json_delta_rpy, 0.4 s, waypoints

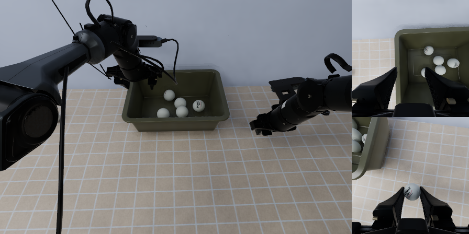R 405 -213 61, 41 9 -91, 22 -98 0, 39. L 525 140 128, 42 -2 -91, -4 -100 0, 65. Camera 15 23 519, 69 2 -72, 0 -100 -2

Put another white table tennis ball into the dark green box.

{"right": {"position": {"x": 25.7, "y": 32.1, "z": 52.4}, "rotation": {"roll": 0.4, "pitch": -3.3, "yaw": 3.3}, "grip": 0.35}, "left": {"position": {"x": 3.1, "y": 42.1, "z": -3.9}, "rotation": {"roll": -0.2, "pitch": 0.7, "yaw": 2.2}, "grip": 0.66}}
